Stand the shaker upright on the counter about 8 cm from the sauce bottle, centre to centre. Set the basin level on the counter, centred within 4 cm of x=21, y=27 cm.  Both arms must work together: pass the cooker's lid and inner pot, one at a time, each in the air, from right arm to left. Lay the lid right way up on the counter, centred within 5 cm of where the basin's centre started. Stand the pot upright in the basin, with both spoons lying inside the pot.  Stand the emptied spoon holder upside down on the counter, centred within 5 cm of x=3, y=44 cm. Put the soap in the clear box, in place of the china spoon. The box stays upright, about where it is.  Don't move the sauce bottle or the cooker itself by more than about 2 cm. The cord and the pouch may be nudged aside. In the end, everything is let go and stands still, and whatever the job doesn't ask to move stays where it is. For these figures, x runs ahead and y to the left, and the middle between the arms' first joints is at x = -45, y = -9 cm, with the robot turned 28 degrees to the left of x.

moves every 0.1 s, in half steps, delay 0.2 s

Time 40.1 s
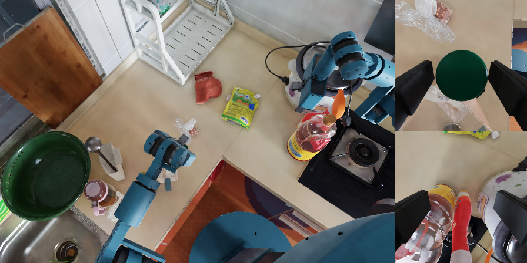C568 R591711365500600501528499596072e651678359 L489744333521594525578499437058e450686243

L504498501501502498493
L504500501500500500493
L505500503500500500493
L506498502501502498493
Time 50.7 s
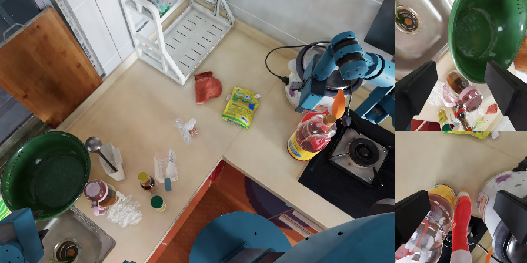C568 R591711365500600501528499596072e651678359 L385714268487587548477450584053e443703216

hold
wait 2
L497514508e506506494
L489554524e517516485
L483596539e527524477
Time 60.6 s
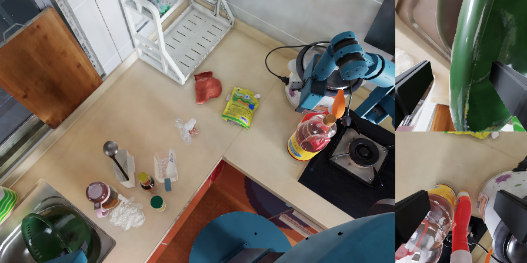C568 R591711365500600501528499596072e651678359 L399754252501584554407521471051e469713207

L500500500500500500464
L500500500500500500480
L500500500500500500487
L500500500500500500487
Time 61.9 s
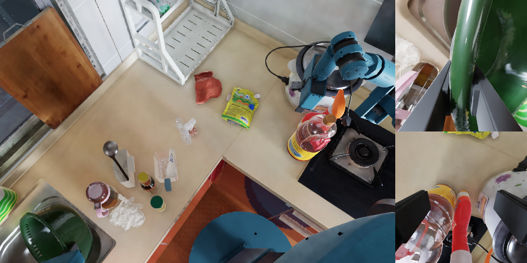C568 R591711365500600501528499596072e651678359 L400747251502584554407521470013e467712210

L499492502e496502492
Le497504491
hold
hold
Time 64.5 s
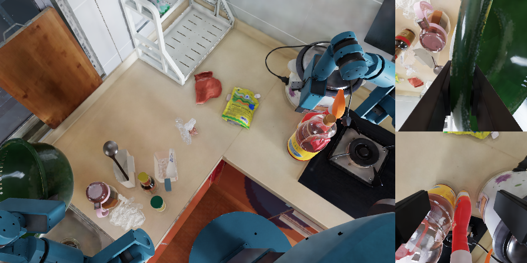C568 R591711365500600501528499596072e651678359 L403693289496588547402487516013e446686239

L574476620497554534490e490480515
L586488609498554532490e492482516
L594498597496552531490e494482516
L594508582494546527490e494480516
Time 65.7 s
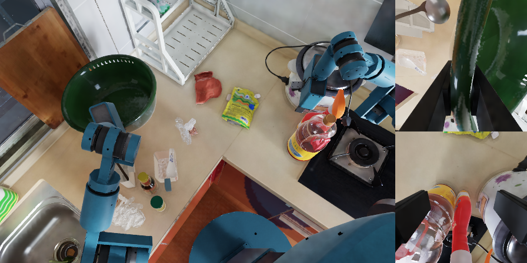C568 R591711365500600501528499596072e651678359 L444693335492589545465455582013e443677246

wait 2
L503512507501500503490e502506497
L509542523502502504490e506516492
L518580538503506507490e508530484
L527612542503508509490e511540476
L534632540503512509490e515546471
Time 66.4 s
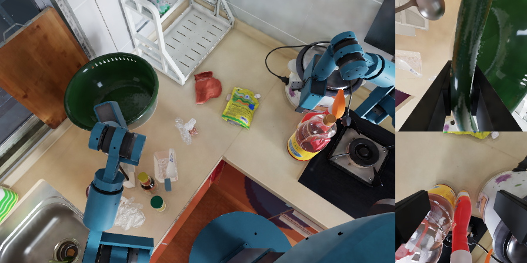C568 R591711365500600501528499596072e651678359 L447701340490587548468451581013e444680245

L539636531502516511490e516546470
L541628518503516509490e515540471
L538604508504514508490e511534473
L523564501501508506490e507520486
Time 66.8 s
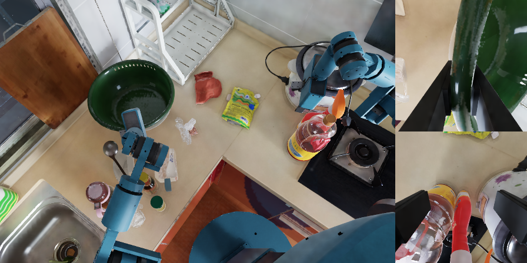C568 R591711365500600501528499596072e651678359 L455728349489584553481446582013e447688240

L508526498e505506496
L500504500
hold
hold
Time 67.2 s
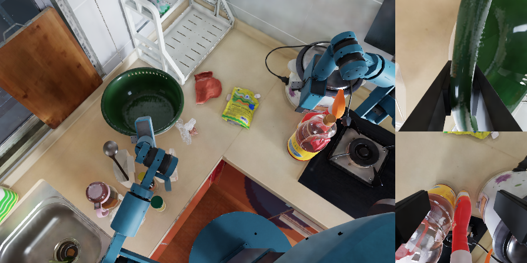C568 R591711365500600501528499596072e651678359 L458737348489584553485445583013e448692237

hold
L500508500
L500516500
L501520498
L501518498
L500510500500500500529
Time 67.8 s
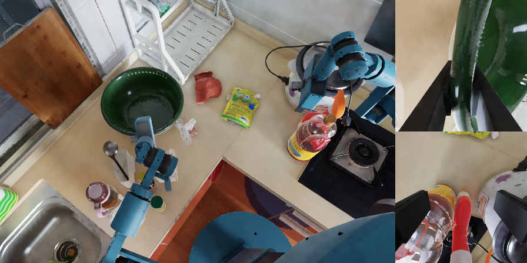C568 R591711365500600501528499596072e651678359 L457739349489584554486445582013e448692236

L500504500500500500529
L500502500500500500522
L500500500500500500506
hold
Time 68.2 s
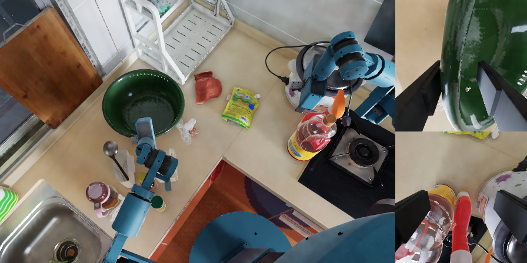C568 R591711365500600501528499596072e651678359 L457740349489583554486445582041e449693236

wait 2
L502490494
L502480487
L503478485
L502486489
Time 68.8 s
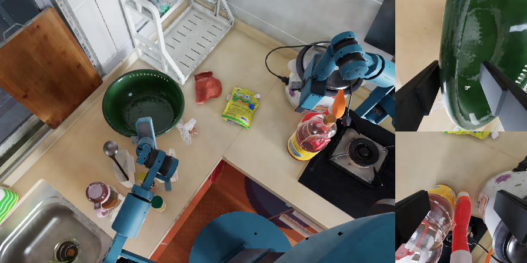C568 R591711365500600501528499596072e651678359 L458738348489583554486444582041e448693236

L503484492500500500513
L502478489500500500513
L502476489
L502476489
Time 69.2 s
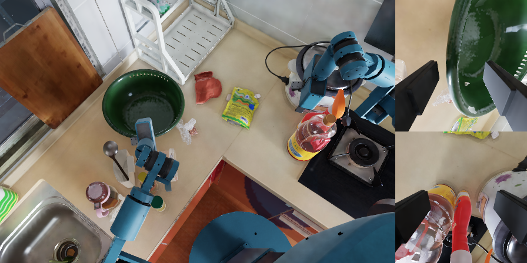C568 R591711365500600501528499596072e651678359 L458734345489583554486445582054e448693235

L502474489
L502474489
L503482492
L501480496500500500512
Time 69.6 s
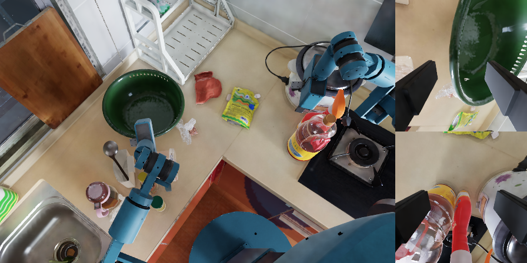C568 R591711365500600501528499596072e651678359 L459729343489583554486445582054e447693235

L501476496500500500512
L501472496
L501472496
L501472496
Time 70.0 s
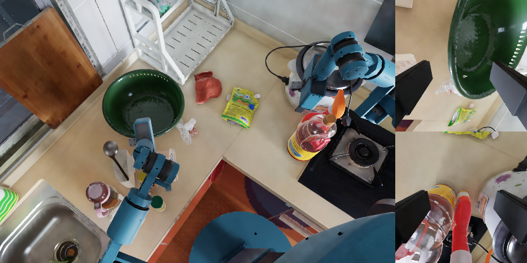C568 R591711365500600501528499596072e651678359 L459724341489583554486445582066e446692235

L502472497
L502480497
L501480496500500500506
L501474496500500500506
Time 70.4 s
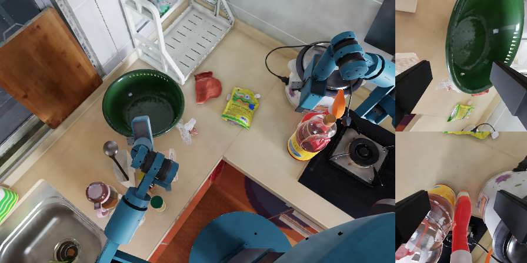C568 R591711365500600501528499596072e651678359 L459719340489583554486445582066e445690237

L501472496
L501482498
L502492501
hold
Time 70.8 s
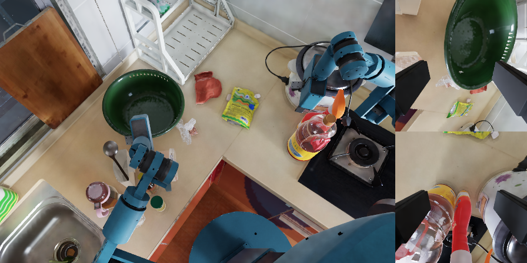C568 R591711365500600501528499596072e651678359 L459714339489583554486445582071e445689238

hold
hold
R501500503502504501500e500502500
R505496518506516502500e499504497
R511492534512530501500e499506497
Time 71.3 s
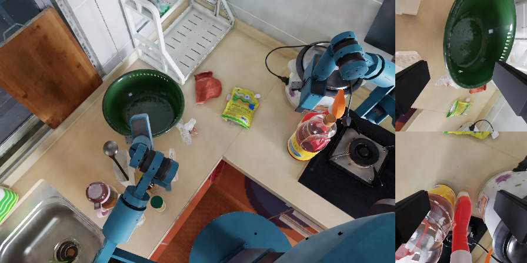C568 R591711366500600502529499596072e651679358 L459714339489583554486445582071e445689238

R516490547516544501500e501508496
R524486557519556503500e503510492
R532482563523564506500e504514491
R541478564523570508500e503516488
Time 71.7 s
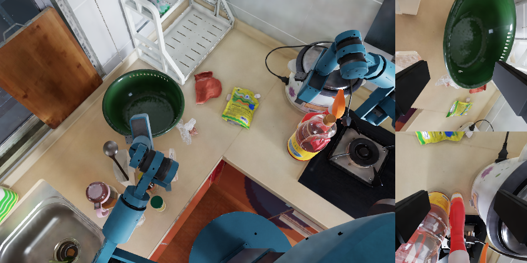C568 R595709376501599514559488580072e652680357 L459714339489583554486445582071e445689238

R549476564524576511500e503516488
R556474560525578512500e503516488
R560474550525576512500e503516488
R561474541524574514500e503514488
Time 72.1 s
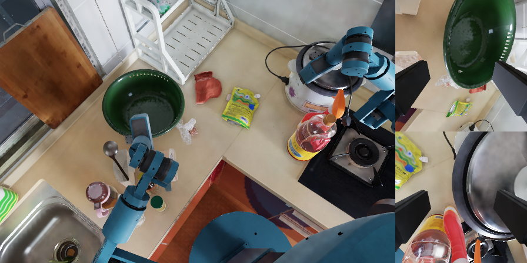C568 R606703390506595531594484530072e652684355 L459714339489583554486445582071e445689238

R561476534524568514500e503514488
R556480524520560513500e505512489
R548484515517550511500e503510492
R537488510512536508500e502508494
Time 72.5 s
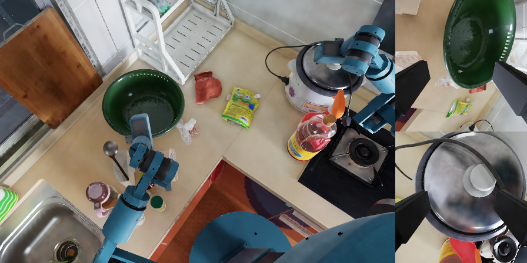C568 R619698398516589542597494475072e653686353 L459714339489583554486445582071e445689238

R521494505507520504500e501504496
R506500502503506502500e501502498
hold
hold
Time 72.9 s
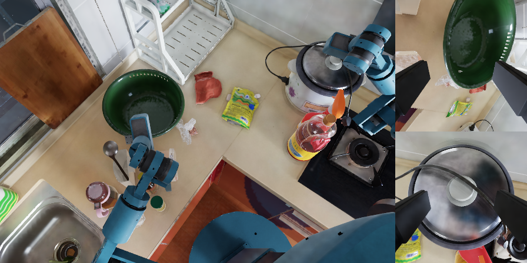C568 R624696400520587544591500458072e654688351 L459714339489583554486445582071e445689238

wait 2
R504520512500502500500e510506492
R515562539500506500500e531520475
R522572539498508499500e536520471
R516538516e519510486
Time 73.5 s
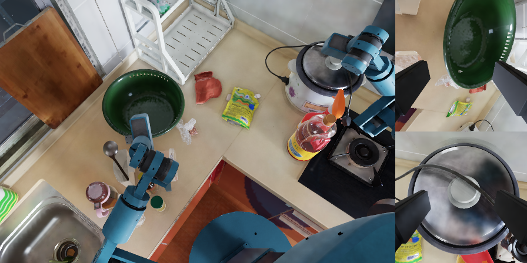C568 R625702404520587544590501456072e655689350 L459714339489583554486445582071e445689238

R505506503
hold
hold
hold
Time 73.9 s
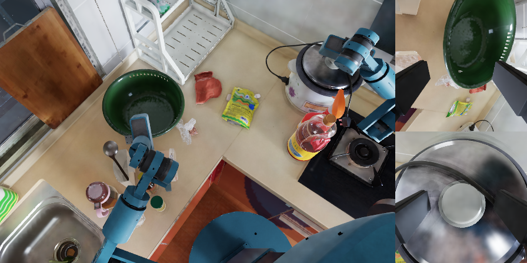C568 R627707406522587543589500454072e659691347 L459714339489583554486445582071e445689238

hold
R500500500500500500460
R498500499500500500460
R500500500500500500460
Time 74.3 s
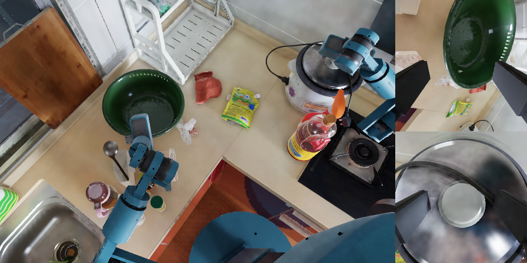C568 R627707406522587543589500454059e659691347 L459714339489583554486445582071e445689238

R500500500500500500460
R501500498500500500460
R500500500500498500460
R500500500500500500460
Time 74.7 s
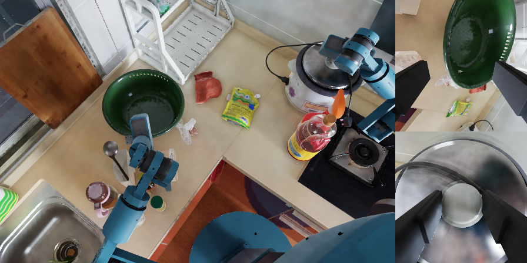C568 R627707406522587543589500454042e659691347 L459714339489583554486445582071e445689238

R498490499
R496480499
R493476500
R492476502
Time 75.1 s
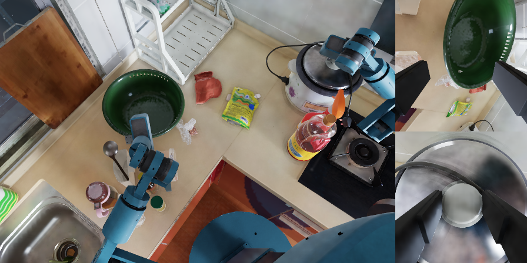C568 R627706405522588542589499454042e658690348 L459714339489583554486445582071e445689238

R494488501
hold
hold
hold
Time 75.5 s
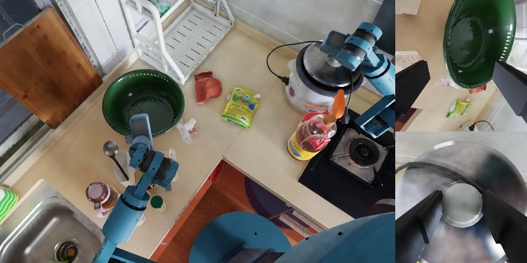C568 R626703406522588543589500454042e656689350 L459714339489583554486445582071e445689238

hold
R486498503503494499490e499498502
R446496505506478499490e492496504
R396496505510460499490e482492509
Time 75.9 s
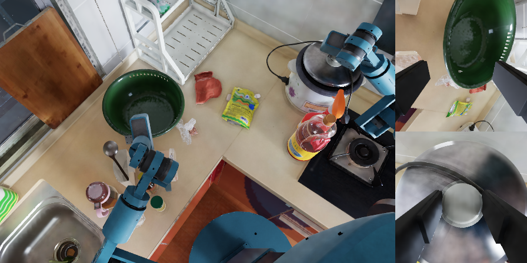C568 R625703406522587544590500456042e655689350 L459714339489583554486445582071e445689238

R349498495514444500490e475488512
R314502472516430498490e468486515
R295510439513420499490e462484518
R292524404509416497490e458484515
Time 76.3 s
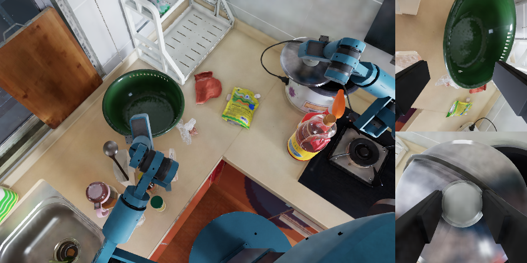C568 R593702404500582557600502496042e651686352 L459714339489583554486445582071e445689238

R308534373507416497490e457482514
R335546351502420497490e461484512
R371552344499428494490e462486510
R408548354498440496490e468488508
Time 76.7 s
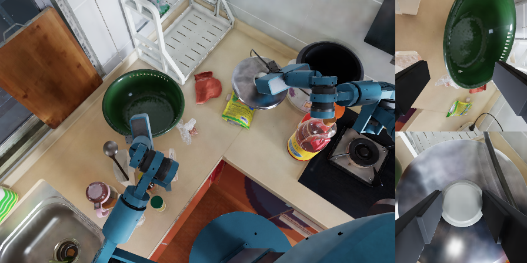C568 R551709377465580550582500557042e643683355 L459714339489583554486445582071e445689238

R444538386497456498490e477492506
R473524433498474496490e486494503
R491508477499492497490e492498502
R498500496
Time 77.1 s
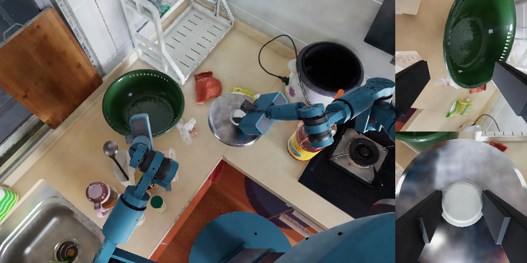C568 R537718353453582533558500582042e638681357 L459714339489583554486445582071e445689238

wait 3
L500502500e500500500
L504504501500504500500e501502498
L511506502502510501500e503506495
L517508504502514504500e504510493
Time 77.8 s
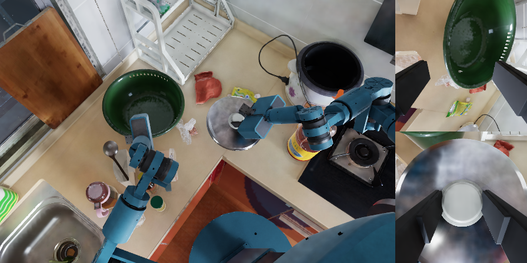C568 R537718352453582533557500582042e637681357 L460714339489583554487445582071e445689238

L521512505502518504500e507512493
L525514505502522504500e508514488
L529518503503524507500e509516487
L535518505506528506500e510520485
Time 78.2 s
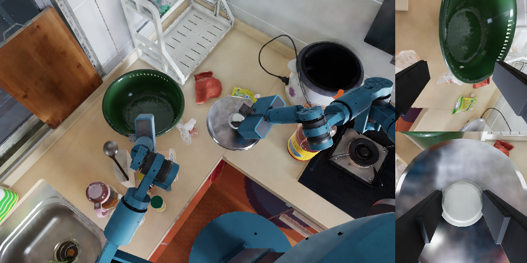C568 R537718352453582533557500582042e637681357 L464716341494582557500443582071e446691236

L540518505507530507500e512522482
L541518503508532510500e513522480
L545518504509534511500e515524478
L548516504512536511500e516526477
